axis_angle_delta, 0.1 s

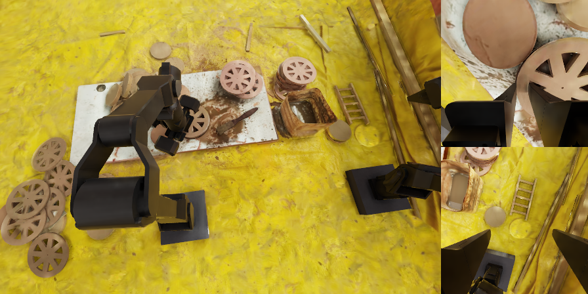R 212 -351 210, 28 8 -96, 25 -97 0, 86. L 259 285 38, 0 -1 -100, 86 -50 0, 13. Camera 14 189 609, 30 -3 -95, -13 -99 -1

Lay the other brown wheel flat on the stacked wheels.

right position: 0.0 0.0 0.0; gripper: 8.6
left position: 0.0 0.1 0.9; rotation: -0.15 -0.98 -0.15 0.1; gripper: 2.4
